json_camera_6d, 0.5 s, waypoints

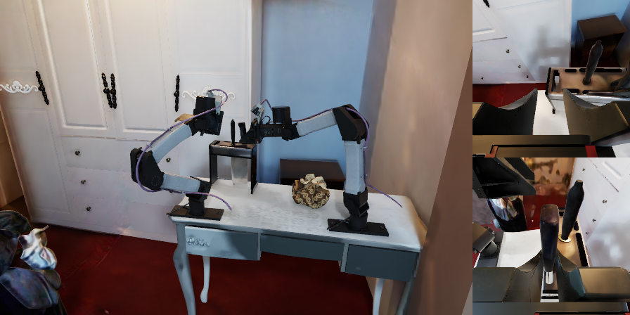R 27 -81 1418, -95 1 31, 29 -37 89, 16. L -103 -125 1400, 14 -16 98, 98 20 -10, 41. Camera 674, 0 -94 -35
{"right": {"position": [0.027, -0.081, 1.418], "rotation": [-0.118, -0.931, -0.346, 0.285, -0.365, 0.886], "gripper": 0.016}, "left": {"position": [-0.103, -0.125, 1.400], "rotation": [0.174, -0.967, -0.186, 0.975, 0.196, -0.103], "gripper": 0.041}}

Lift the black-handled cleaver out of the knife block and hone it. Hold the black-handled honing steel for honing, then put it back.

{"right": {"position": [0.025, -0.065, 1.425], "rotation": [-0.133, -0.932, -0.337, 0.292, -0.362, 0.885], "gripper": 0.000}, "left": {"position": [-0.103, -0.125, 1.400], "rotation": [0.174, -0.967, -0.186, 0.975, 0.195, -0.103], "gripper": 0.042}}
